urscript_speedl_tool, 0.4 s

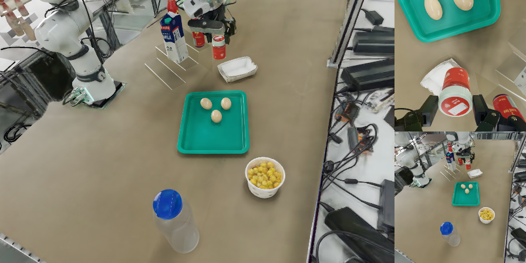R 26 501 893, 11 93 34, -94 -1 33, 53. Camera 728, -9 76 65, 99 12 0

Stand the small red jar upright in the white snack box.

speedl(in_tool([-0.063, -0.063, 0.116, 0.00, 0.00, 0.00]), a=5)
rq_move(72)
